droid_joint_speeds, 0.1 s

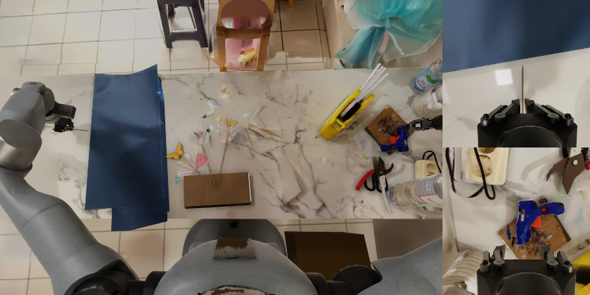R joints 49 33 -144 63 -72 29 26, 463 -644 90, 21 1 -98, -3 100 1, 59. L joints 158 44 -45 -42 -36 -19 41, 497 656 11, 3 17 -98, -99 11 -1, 10. Camera 141 4 1055, 25 4 -97, 1 -100 -4

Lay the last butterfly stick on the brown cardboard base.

[0.00, 0.00, 0.00, 0.00, 0.00, 0.00, 0.00, 0.41, 0.02, 0.01, -0.01, 0.03, -0.01, -0.02, 0.00, 0.99]
